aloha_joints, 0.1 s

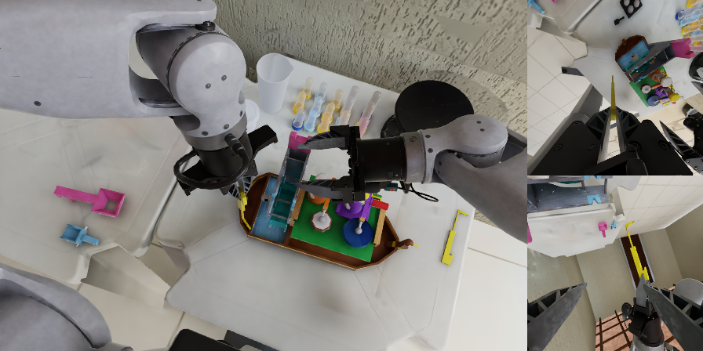R joints 1 -46 -26 -90 -91 2 -60, 354 35 361, -30 92 -23, -92 -22 31, 82. L joints -54 -42 46 -123 130 -14 68, 263 103 381, -17 -20 -97, 81 -59 -2, 6. Camera 100 12 897, 37 13 -92, 34 -94 0
[-0.950, -0.735, 0.809, -2.153, 2.276, -0.239, 1.186, 0.07, 0.025, -0.806, -0.455, -1.562, -1.593, 0.037, -1.056, 0.99]

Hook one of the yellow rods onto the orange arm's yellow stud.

[-0.952, -0.736, 0.811, -2.153, 2.274, -0.238, 1.186, 0.00, 0.018, -0.724, -0.471, -1.627, -1.513, -0.031, -0.995, 1.00]
